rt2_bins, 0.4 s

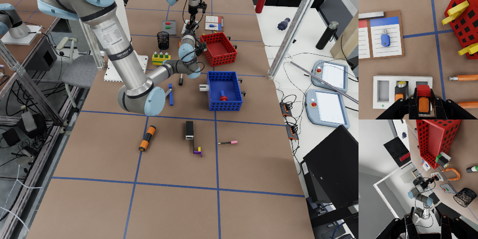R 420 43 300, 5 99 -16, -57 -10 -81, 55. L 432 463 60, 0 -1 -100, -14 -99 1, 35. Camera 416 -1124 1014, -3 58 -82, 100 6 1

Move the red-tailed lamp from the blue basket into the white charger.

0 128 128 128 128 128 128 92 128 128 128 128 128 128 254
